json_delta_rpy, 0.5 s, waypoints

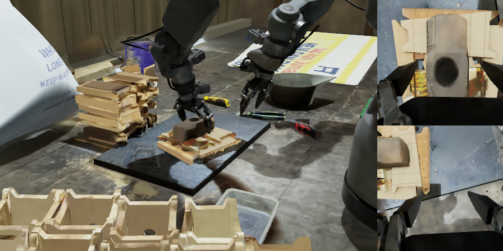R 380 -73 125, 32 -7 -94, -23 -97 0, 79. L 502 42 74, -7 -34 -94, -97 22 0, 100. Camera -52 1023 551, 47 -79 -38, -86 -51 0

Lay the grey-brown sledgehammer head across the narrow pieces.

{"right": {"position": {"x": -0.1, "y": 0.1, "z": 0.0}, "rotation": {"roll": -0.1, "pitch": 0.0, "yaw": -0.1}}, "left": {"position": {"x": -2.9, "y": 4.9, "z": 22.7}, "rotation": {"roll": 0.5, "pitch": 0.2, "yaw": 0.0}, "grip": 1.00}}
